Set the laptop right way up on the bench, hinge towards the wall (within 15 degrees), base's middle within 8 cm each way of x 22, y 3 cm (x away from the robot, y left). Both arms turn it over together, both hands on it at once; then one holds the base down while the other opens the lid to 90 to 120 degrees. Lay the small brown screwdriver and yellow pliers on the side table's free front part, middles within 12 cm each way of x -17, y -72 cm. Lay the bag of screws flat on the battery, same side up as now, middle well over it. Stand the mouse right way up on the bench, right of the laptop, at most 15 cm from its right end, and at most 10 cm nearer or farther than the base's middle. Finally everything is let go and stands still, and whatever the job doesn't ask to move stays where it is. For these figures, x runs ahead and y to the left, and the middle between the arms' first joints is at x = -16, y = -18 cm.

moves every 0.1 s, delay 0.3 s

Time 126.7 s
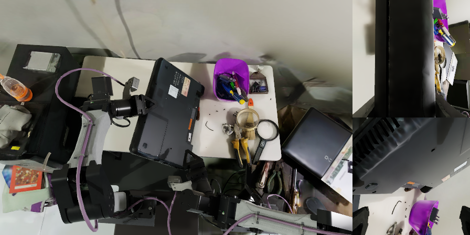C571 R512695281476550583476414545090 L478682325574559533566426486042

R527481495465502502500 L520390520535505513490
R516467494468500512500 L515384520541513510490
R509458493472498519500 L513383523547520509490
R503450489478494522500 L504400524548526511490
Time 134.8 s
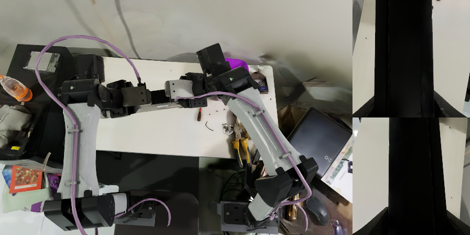C571 R498662327440577519488467594044 L466662322544584533515529406042

R487461543526512509490 L516407553556526496490
R487463540524511509490 L516407549555525496490
R488466534524509509490 L516409543555524496490
R489467530524507510490 L517409539555523496490
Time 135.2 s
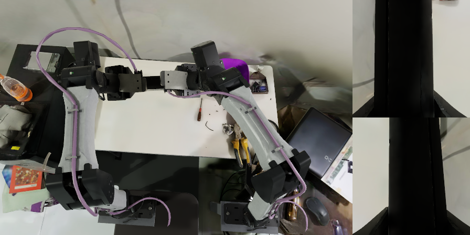C571 R494664339442573537497453588044 L462663338547578541506544410042

R491465521525505509490 L520407529557521496490
R495462512526504508490 L523404520558520494490
R498459505526503507490 L526401512559521494490
R497451500527502507490 L524395507560520495490
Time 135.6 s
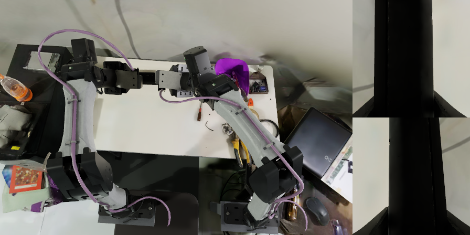C571 R491668344444569546504447585044 L459668345548576544499550414042

R496451501528502507490 L523395507561520495490
R497452502528503507490 L523395508562521496490
R497453501529503508490 L522396508564521497490
R497454501529503508490 L522396507565522498490
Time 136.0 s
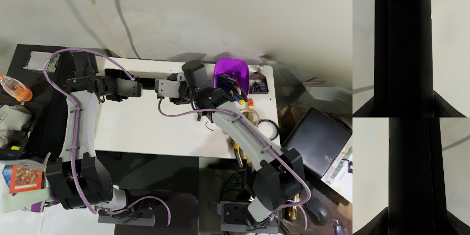C571 R490675343445564553506439579044 L458673344548572550497558419042

R497454500530503508490 L521398506565522499490
R497454499530504508490 L520400505565522501490
R497456497529504509490 L517415502558520501490
R497457496528503509490 L515429500552517500490
